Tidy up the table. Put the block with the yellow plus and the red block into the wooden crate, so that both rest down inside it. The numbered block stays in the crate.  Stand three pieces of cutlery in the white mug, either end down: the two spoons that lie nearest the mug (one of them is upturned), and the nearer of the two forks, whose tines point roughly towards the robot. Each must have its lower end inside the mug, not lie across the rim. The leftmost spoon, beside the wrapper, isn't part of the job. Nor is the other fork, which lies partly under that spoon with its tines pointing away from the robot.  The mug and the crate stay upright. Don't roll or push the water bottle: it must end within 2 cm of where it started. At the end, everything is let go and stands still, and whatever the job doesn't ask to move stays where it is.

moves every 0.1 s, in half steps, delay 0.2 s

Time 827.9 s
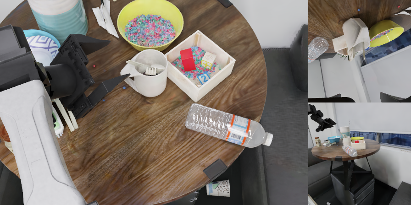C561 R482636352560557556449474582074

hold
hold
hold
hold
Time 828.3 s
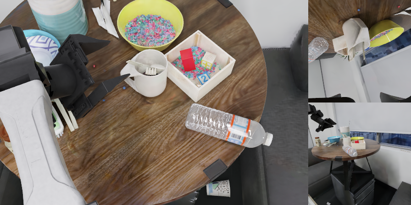C561 R482636352560557556449474582074

hold
hold
hold
hold
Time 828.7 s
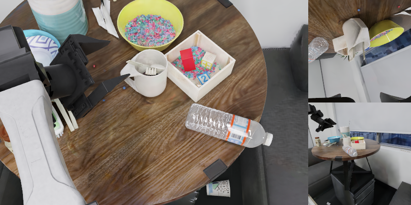C561 R482636352560557556449474582074

hold
hold
hold
hold
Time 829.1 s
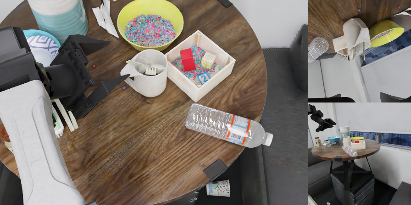C561 R482636352560558555449474582074

done
